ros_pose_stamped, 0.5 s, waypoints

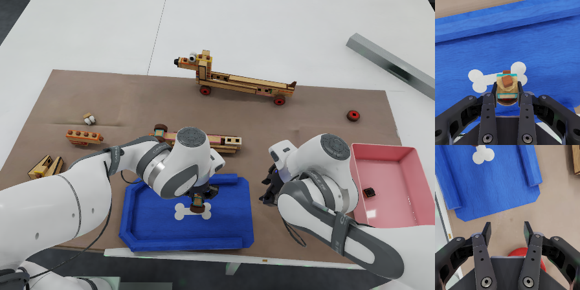R 334 -147 146, 6 29 -95, 98 -19 0, 55. L 316 65 82, -9 -2 -100, -8 -100 2, 32. Camera 0 -1 975, 51 1 -86, 6 -100 2
right_pose: {position: {x: 0.3340, y: -0.1466, z: 0.1456}, orientation: {x: -0.761, y: -0.631, z: -0.117, w: 0.096}}
right_gripper: {position: 0.0552}
left_pose: {position: {x: 0.3159, y: 0.0653, z: 0.0824}, orientation: {x: 0.998, y: -0.043, z: -0.044, w: 0.010}}
left_gripper: {position: 0.0316}

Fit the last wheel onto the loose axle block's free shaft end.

right_pose: {position: {x: 0.3318, y: -0.1486, z: 0.1464}, orientation: {x: -0.761, y: -0.631, z: -0.117, w: 0.097}}
right_gripper: {position: 0.0558}
left_pose: {position: {x: 0.3221, y: 0.0513, z: 0.0853}, orientation: {x: 0.978, y: 0.169, z: -0.123, w: 0.023}}
left_gripper: {position: 0.0000}
